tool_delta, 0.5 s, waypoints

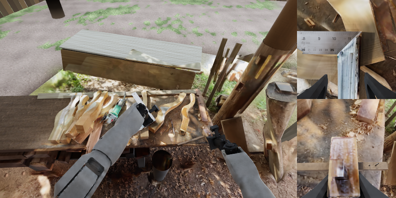R 401 880 447, -11 68 72, 95 -13 27, 35. L -11 828 540, 19 94 30, 54 15 -83, 51. Base. Camera 929, 0 75 66, 100 0 0

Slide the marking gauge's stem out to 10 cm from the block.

R500499500501500500484 L528544490492510504495 B500500500
